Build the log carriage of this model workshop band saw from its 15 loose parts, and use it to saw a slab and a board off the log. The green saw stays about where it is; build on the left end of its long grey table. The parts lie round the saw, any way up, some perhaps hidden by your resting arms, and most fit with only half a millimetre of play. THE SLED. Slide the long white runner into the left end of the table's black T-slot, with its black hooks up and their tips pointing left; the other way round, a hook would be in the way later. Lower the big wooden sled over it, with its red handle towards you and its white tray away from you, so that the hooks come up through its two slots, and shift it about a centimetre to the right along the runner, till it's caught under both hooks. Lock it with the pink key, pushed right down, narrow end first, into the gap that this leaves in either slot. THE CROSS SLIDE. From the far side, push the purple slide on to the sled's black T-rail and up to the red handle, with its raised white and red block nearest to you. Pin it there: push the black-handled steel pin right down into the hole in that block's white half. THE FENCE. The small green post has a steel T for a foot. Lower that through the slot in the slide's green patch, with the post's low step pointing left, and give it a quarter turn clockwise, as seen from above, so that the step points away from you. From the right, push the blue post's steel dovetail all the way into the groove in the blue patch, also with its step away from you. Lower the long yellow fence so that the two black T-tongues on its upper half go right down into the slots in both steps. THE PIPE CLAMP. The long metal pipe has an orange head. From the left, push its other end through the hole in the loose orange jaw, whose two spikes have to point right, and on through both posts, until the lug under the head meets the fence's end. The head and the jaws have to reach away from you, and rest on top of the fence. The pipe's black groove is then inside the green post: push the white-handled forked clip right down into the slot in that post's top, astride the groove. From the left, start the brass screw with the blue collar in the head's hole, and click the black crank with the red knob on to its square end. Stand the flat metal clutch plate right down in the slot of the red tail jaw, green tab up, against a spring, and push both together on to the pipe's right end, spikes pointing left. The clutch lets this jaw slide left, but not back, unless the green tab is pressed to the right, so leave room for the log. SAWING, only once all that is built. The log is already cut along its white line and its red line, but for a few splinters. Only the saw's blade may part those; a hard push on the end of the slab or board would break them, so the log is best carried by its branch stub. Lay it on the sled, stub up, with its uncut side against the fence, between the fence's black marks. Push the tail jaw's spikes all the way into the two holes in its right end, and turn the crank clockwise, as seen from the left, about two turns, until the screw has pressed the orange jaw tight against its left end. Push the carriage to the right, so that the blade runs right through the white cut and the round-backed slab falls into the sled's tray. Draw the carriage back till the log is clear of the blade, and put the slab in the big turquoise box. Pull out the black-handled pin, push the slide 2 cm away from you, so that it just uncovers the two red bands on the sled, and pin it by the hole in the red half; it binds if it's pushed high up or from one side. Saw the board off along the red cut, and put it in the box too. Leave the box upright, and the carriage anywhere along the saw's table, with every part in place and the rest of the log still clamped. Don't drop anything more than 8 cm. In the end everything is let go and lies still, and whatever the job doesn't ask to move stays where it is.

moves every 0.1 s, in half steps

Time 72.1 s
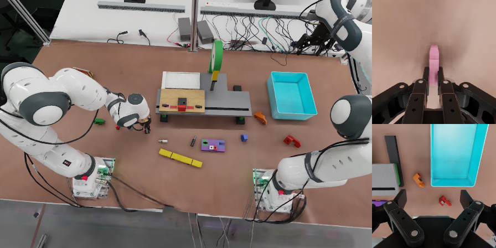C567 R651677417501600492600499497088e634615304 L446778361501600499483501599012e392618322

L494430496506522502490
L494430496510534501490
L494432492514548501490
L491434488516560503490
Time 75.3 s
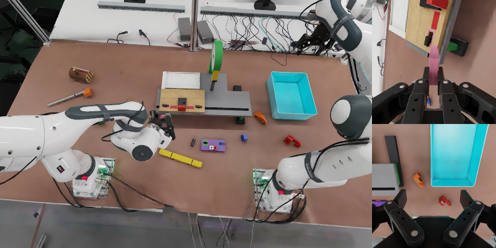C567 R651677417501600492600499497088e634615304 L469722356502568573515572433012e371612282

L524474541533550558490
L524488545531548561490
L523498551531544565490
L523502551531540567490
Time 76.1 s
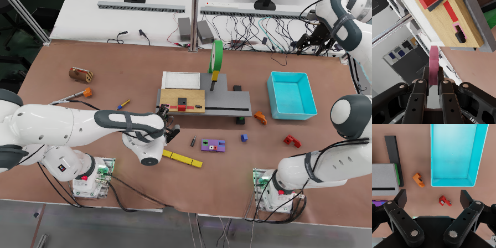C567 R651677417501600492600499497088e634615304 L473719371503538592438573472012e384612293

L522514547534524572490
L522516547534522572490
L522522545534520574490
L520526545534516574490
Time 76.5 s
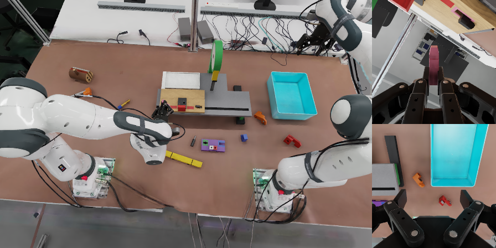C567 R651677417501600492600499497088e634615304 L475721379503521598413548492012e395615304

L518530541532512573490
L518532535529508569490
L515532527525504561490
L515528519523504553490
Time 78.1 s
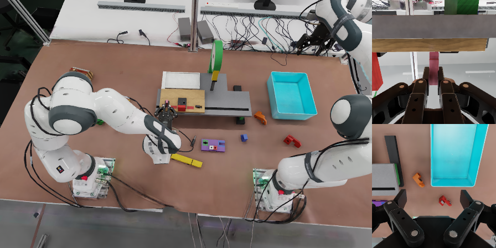C567 R651677417501600492600499497088e634615304 L477734386502501600400499502012e415629322

L502494498
L500496498
L500496500
L500496498
L500496498
L502496498
L502496498
L502496498
L500496498
L500496498
L500498500
L500500502
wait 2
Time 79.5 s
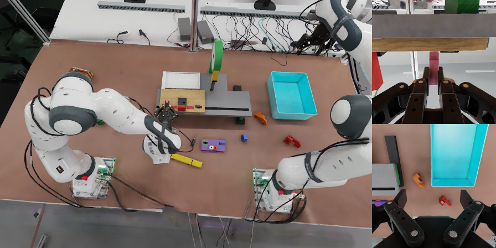C567 R651677417501600492600499497088e634615304 L477734386502500600400499502012e415629322

hold
hold
hold
L500506500
L498512500
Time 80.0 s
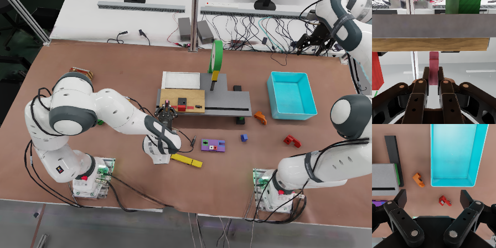C567 R651677417501600492600499497088e634615304 L478734386503500600400499503012e416630322

L498518500
L498520500
L500516500
L500510500
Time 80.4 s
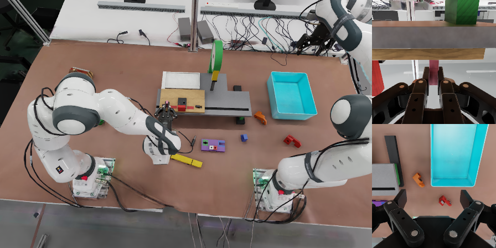C567 R651677417501600492600499497088e634615304 L477736386503500600400499503012e417631323

L500504500
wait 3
L500502502
L500506500
L500510500
L500514500
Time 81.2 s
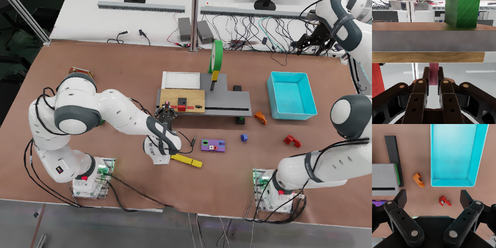C567 R651677417501600492600499497088e634615304 L477737386503500600400500503012e417632323

L500516500
L500516500
L500512502
L500508502
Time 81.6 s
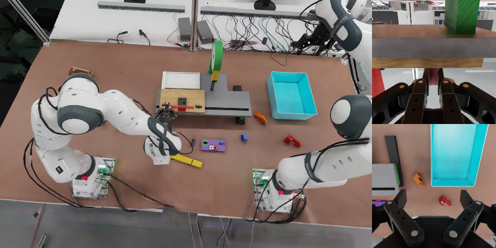C567 R651677417501600492600499497088e634615304 L477738386503500600400500503012e419633324

L500506500
L500506500
L500506500
L500506500
L500506500
L500506500
L500506500
L500506500
L500506500
L500506500
L500506500
L500502500500500500514
L500500500500500500512
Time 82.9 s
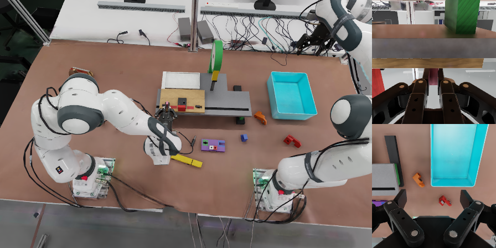C567 R651677417501600492600499497088e634615304 L477738386503500600400500503016e419633324

L500500500500500500512
hold
L500492492
L501488486
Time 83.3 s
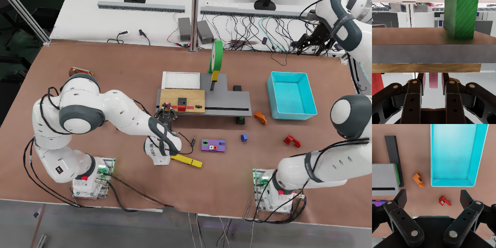C567 R651677417501600492600499497088e634615304 L477740386503500600400500503024e419633324

L501488478
L499488476
L495488474
L489488479
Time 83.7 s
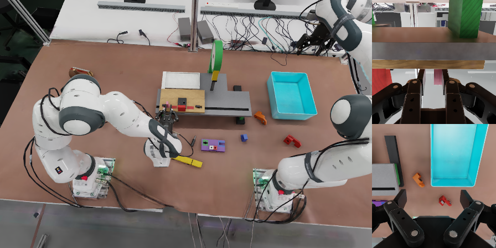C567 R651677417501600492600499497088e634615304 L479740383505500600400500505024e420633323

L485488477
L483486475
L483486477
L483486481
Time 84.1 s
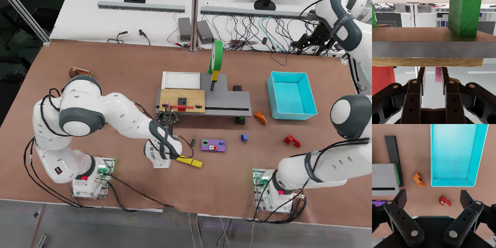C567 R651677417501600492600499497088e634615304 L479740381505500600400500505024e420633323

L483486485
L481486489
L484488491
L486490493
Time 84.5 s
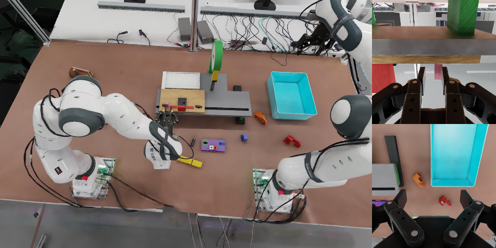C567 R651677417501600492600499497088e634615304 L479739380504500600400500504024e420633322

L486490495
L486490493
L486490493
L486490493
L486490493
L486490493
L490490495
L492492496
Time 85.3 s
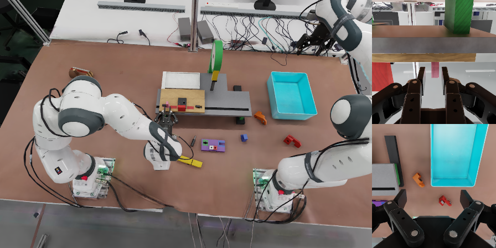C567 R651677417501600492600499497088e634615304 L478739380503500600400500503024e420633322

L494492500
L496492502
L496492502
L496492502
L496492502
L496492502
L498492502
L498492502
L498492502
L498492502
L497492486
L499492472
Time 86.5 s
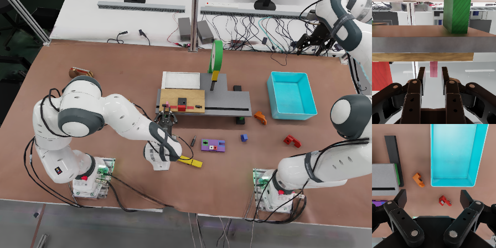C567 R651677417501600492600499497088e634615304 L477739379502500600400500502024e420633322

L504494454490500500540
L511494443482502501540
L531494432470504501540
L546492428462504502529
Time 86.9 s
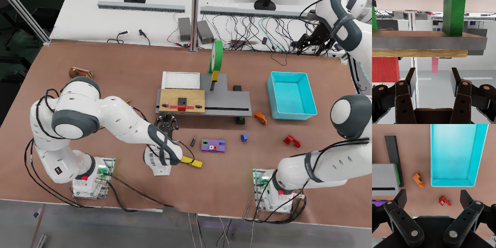C567 R651677417501600492600499497088e634615304 L478740370502509600400501501056e418630319

L574488426450504504516
L597488429442504507500
L627490434430504507500
L649494436424504508500
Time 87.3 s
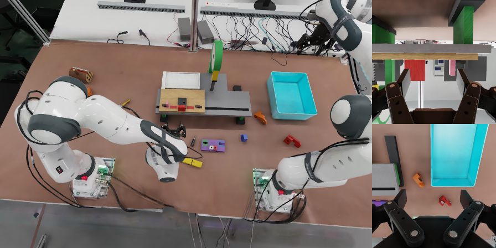C567 R651677417501600492600499497088e634615304 L490740357502539592400500502066e411624314

L663506440418504506500
L671520439416504506500
L673538439414504506500
L673558435412504506500
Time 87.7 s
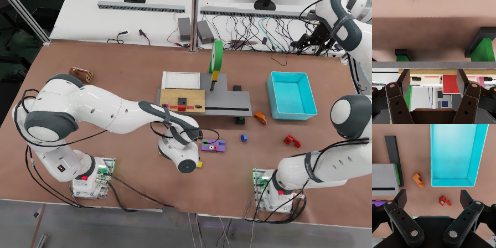C567 R651677417501600492600499497088e634615304 L511739346502572569400500503066e411625317

L669582437414504506500
L665596440414504506500
L650606448420504506500
L638606455424504506500
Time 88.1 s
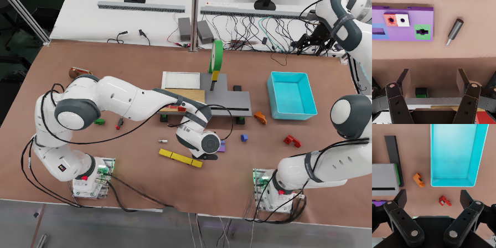C567 R651677417501600492600499497088e634615304 L530748336501593537400499505066e420636328

L616604464432504503500
L601600471438504503500
L577590482450504500500
L560582491458504500500
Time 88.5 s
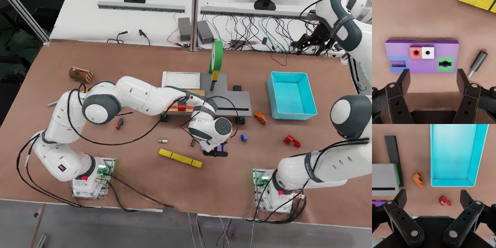C567 R651677417501600492600499497088e634615304 L542760330499599511400499506066e429652337

L544574498470504499500
L532566502480504499500
L524556505488502499500
L520546505492502498500
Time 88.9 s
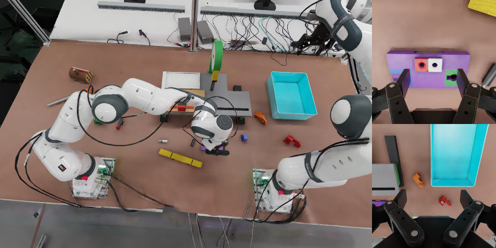C567 R651677417501600492600499497088e634615304 L544767329499600502400499505066e431659340

L518534509494504498500
L517526511
L517522513
L517522513
L517522513
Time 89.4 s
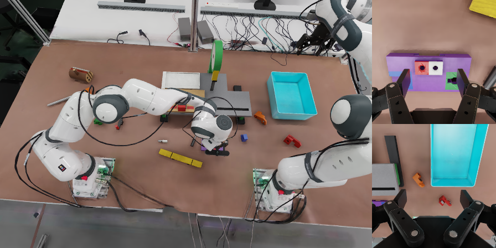C567 R651677417501600492600499497088e634615304 L544768329499600501400499506066e431660340

L517522513
L515522511
L512520509
L508514506
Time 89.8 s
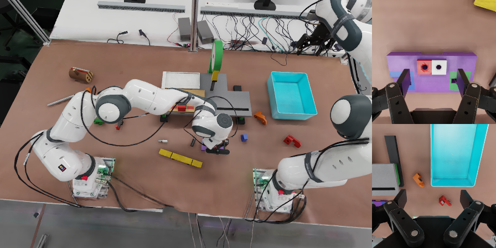C567 R651677417501600492600499497088e634615304 L546770330500600499400500507066e432663341

L506506502
L504500502
L504498500
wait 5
L500500504
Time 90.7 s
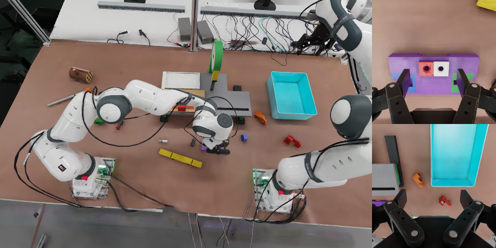C567 R651677417501600492600499497088e634615304 L546771330500600499400500507066e433664341

L500500504
L498500506
L498500504
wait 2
L498504504
L498506502
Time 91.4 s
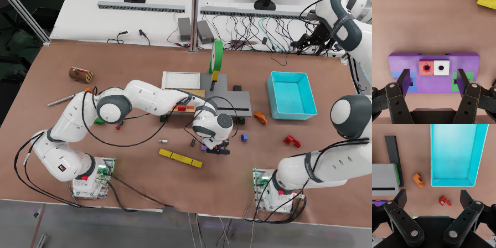C567 R651677417501600492600499497088e634615304 L546771330500600500400500507066e433664341

L498510502
L498512500
L500516500
L500518498
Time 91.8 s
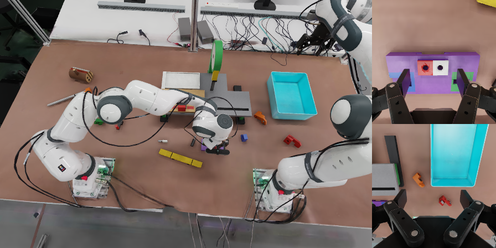C567 R651677417501600492600499497088e634615304 L546772331500600500400500508066e433664341

L502522498
L502524498
L502520498
L504518500
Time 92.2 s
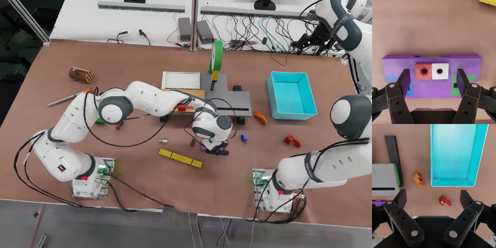C567 R651677417501600492600499497088e634615304 L546775330499600500400499508066e433665341

L504516500
L504512500
L504508500
L504506500
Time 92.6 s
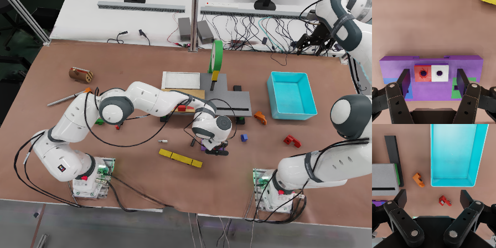C567 R651677417501600492600499497088e634615304 L546776331500600500400500508066e433666341

L506504500
L506504500
L504504500
L504504498
L502504498
L502502498
L502502500
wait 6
L502502498500498500460
L502502498500498500460
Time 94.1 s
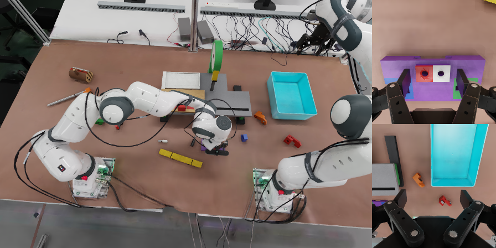C567 R651677417501600492600499497088e634615304 L546776331500600500400500508058e434666341

L502502498500498500460
L500498500500498500460
L498498498500498502460
L498496498500498502460
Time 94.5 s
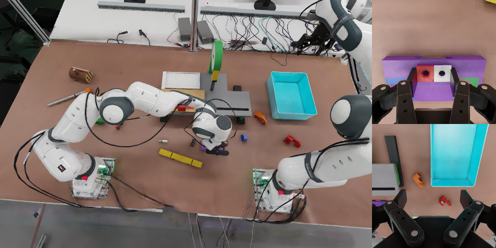C567 R651677417501600492600499497088e634615304 L546776330500600500400500508046e434666341

L498496498500498502460
L498496500
L498496500
L498496498
L498496498
L498496498
L498496498
L498496498
L496496498
L496496500
L496496500
L496496500
L496496500
L496496500
L496496500
L498498498
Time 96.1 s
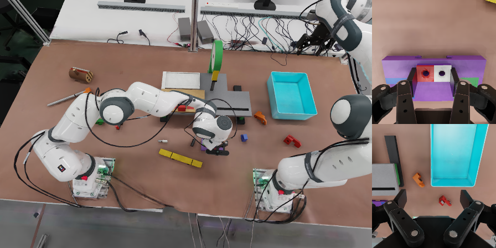C567 R651677417501600492600499497088e634615304 L546776331500600500400500507046e434666340

L498498498
L498498496
L498482498
L498466498
L496438500
L492414502
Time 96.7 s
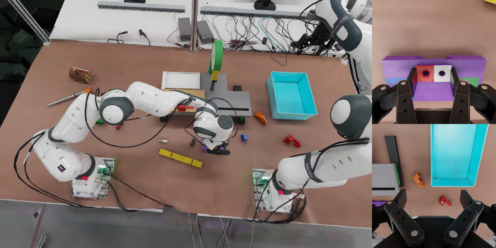C567 R651677417501600492600499497088e634615304 L547773331499600500400499506046e433665340

L479388521
L464372538
L445358563
L428352580
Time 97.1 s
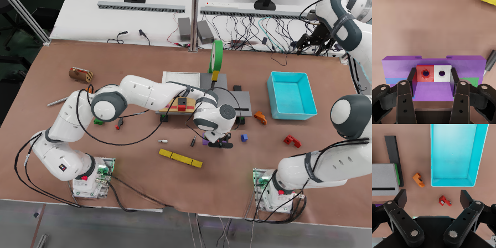C567 R651677417501600492600499497088e634615304 L546756336500600500400500504046e429658341

L412356590500506500490
L405362597
L399372599502506502490
L397380599502506502490
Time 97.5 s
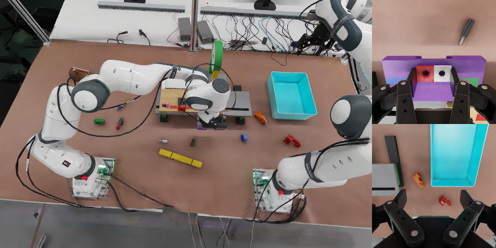C567 R651677417501600492600499497088e634615304 L537735353501600499400501503046e417647345

L397398599502506502490
L399410601502506502490
L401434601502506502490
L403450599502506502490
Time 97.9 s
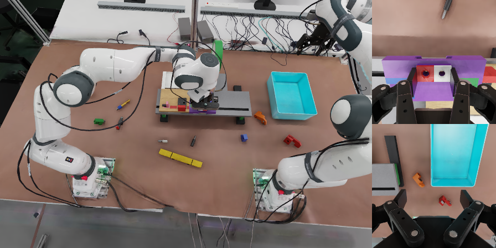C567 R651677417501600492600499497088e634615304 L525721370501600499400501502046e407640347

L407472597502506502490
L409486593502506502490
L409504595500506502490e446470499
L407516595500506502490
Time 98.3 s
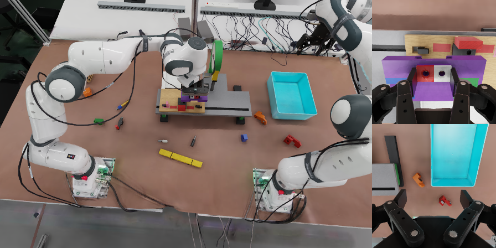C567 R651677417501600492600499497088e634615304 L514719387500600499400500502046e400638350

L413528592502506502490
L420536588504504502490
L433542571
L447548557502506500490
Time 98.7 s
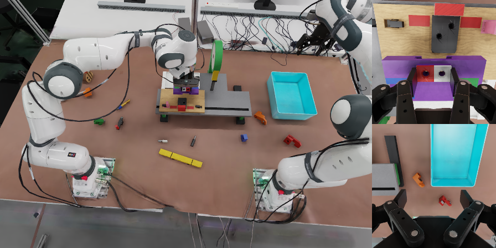C567 R651677417501600492600499497088e634615304 L504725401499600499400499501046e395638352

L460556540502506498490
L471562527502508498490
L483564515502508496490
L490562506502508496490
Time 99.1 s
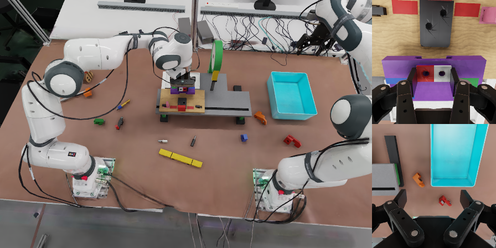C567 R651677417501600492600499497088e634615304 L500732405499600499400499500046e394639354

L494550504504508498490
L494538504504508498490
L494524506504506498490
L494514506504506498490
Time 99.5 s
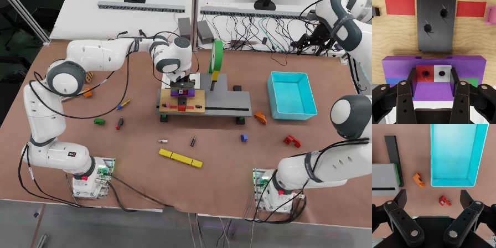C567 R651677417501600492600499497088e634615304 L500737405499600498400499501046e394641355

L494510506504506498490
L494508506504506498490
L494508506504506498490
L494508506504506498490
L494508506504506498490
L494508504504504498490
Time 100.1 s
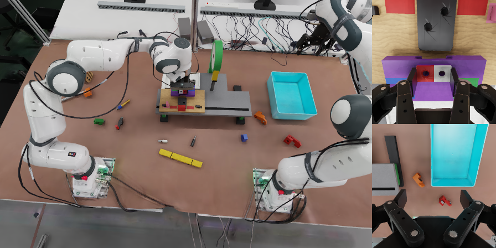C567 R651677417501600492600499497088e634615304 L500738405500600499400500502046e394641355

L492506504
L494502502
L494498502
L496496500
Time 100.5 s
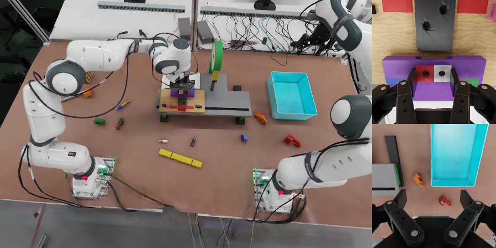C567 R651677417501600492600499497088e634615304 L500739405500600500400500502046e393641356

L496496500
L496496500
L496496500
L496496500
L496496500
L496496500
L496496500
L496498496
L498502492498502500490
L498502492
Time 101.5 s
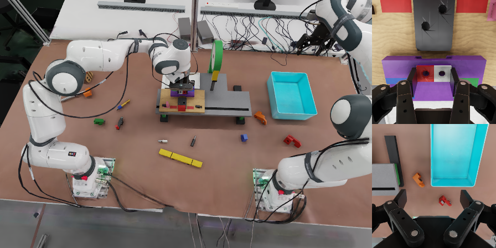C567 R651677417501600492600499497088e634615304 L499739405500600500400500504046e393641356

L498500494
L500498496
L500498496
L500498496
L500498496
L502498496
L502496496
L502498496
L500498496
hold
hold
hold
L502498498
L502498498
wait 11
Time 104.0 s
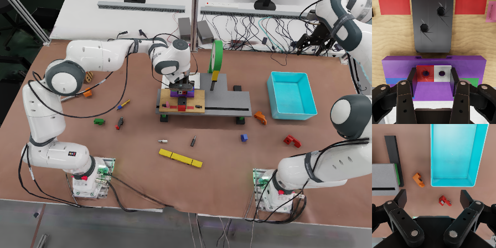C567 R651677417501600492600499497088e634615304 L499739405500600499400500504046e393641356

L500504498
L500508500
L500508498
L500508496
L500508492
L499506488
L499506484
L499504482
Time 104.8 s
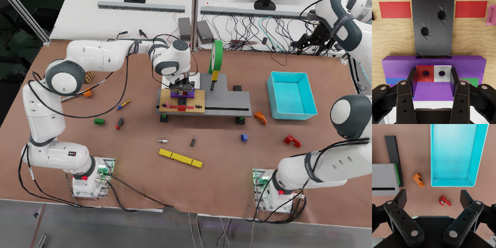C567 R651677417501600492600499497088e634615304 L499740404500600498400500505046e393641356

L499502480
L497500480
L495500480
L495502480
